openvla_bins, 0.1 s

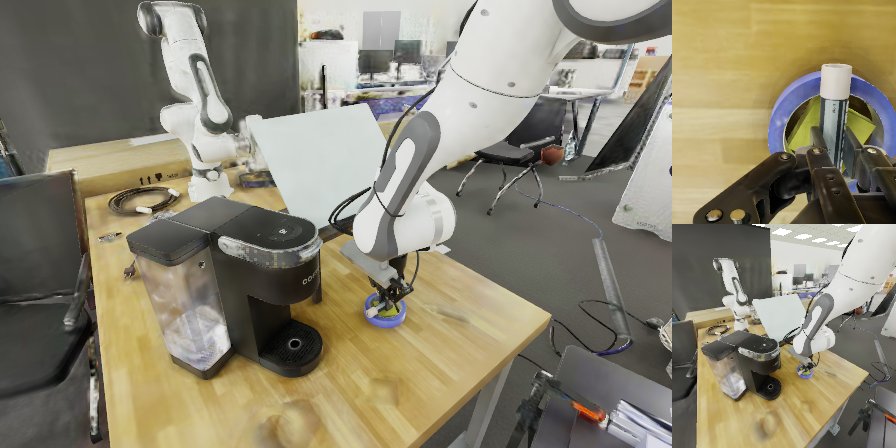R 119 189 778, 1 87 49, -59 -39 70, 18. Camera 584, -1 -87 -49

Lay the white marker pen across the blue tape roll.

128 128 128 129 127 129 122
